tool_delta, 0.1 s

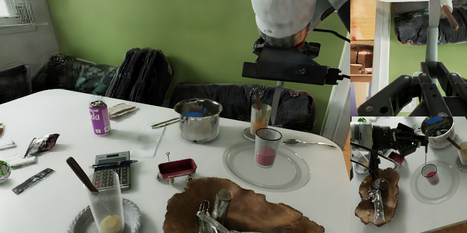R 269 130 569, 42 55 72, -86 -1 51, 19. Camera 428, -1 43 90, 100 3 0

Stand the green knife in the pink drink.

R520501513500500500482
